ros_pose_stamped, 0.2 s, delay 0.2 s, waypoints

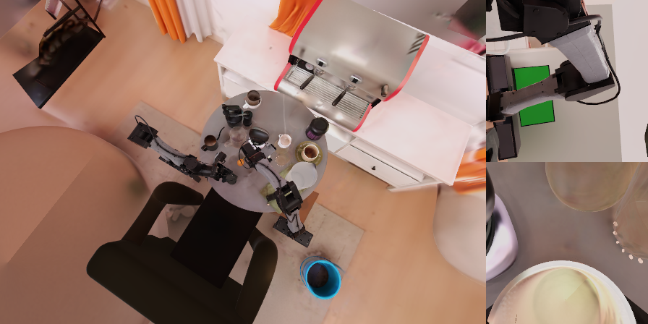R 287 -50 67, 56 -12 -82, -26 -97 -3, 61. L 64 25 278, 34 -92 18, -6 18 98, 98. Camera -78 -115 1263, 22 13 -97, 51 -86 0
right_pose: {position: {x: 0.2866, y: -0.0496, z: 0.0667}, orientation: {x: 0.946, y: -0.129, z: 0.298, w: 0.024}}
right_gripper: {position: 0.0611}
left_pose: {position: {x: 0.0638, y: 0.0247, z: 0.2784}, orientation: {x: 0.629, y: 0.114, z: 0.131, w: 0.758}}
left_gripper: {position: 0.0975}

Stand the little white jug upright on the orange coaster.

right_pose: {position: {x: 0.2795, y: -0.0571, z: 0.0550}, orientation: {x: 0.951, y: -0.110, z: 0.285, w: 0.042}}
right_gripper: {position: 0.0557}
left_pose: {position: {x: 0.0643, y: 0.0247, z: 0.2786}, orientation: {x: 0.631, y: 0.110, z: 0.132, w: 0.757}}
left_gripper: {position: 0.0982}
